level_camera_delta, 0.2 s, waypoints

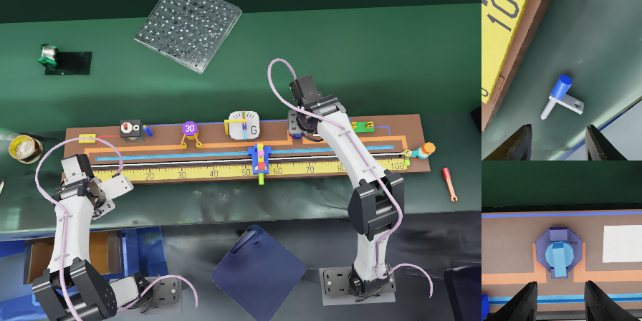R 181 971 383, 0 97 25, 100 -1 3, 32. L -408 996 162, -20 97 10, 55 20 -81, 34. Camera 1084, 0 96 27, 100 0 0

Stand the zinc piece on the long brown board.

R501500500501499500501 L497500496481519515499
